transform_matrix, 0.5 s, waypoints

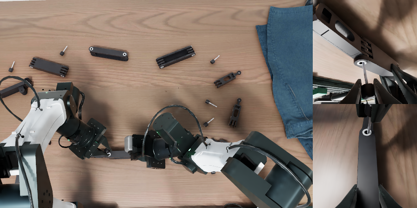R 192 100 29, -1 81 -59, 100 1 0, 19. L 195 175 66, -26 -48 -84, 80 -59 8, 14. Camera 30 19 907, 34 1 -94, -2 -100 -2
right matrix: -0.012 1.000 -0.008 0.192 0.590 0.014 0.807 0.100 0.807 0.005 -0.590 0.029; gripper: 0.019
left matrix: 0.532 0.804 -0.265 0.195 0.649 -0.589 -0.482 0.175 -0.544 0.085 -0.835 0.066; gripper: 0.014

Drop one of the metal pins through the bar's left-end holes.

right matrix: -0.020 1.000 -0.022 0.189 0.581 0.030 0.814 0.101 0.814 0.003 -0.581 0.030; gripper: 0.006
left matrix: 0.575 0.796 -0.189 0.191 0.667 -0.589 -0.456 0.176 -0.474 0.136 -0.870 0.079; gripper: 0.010
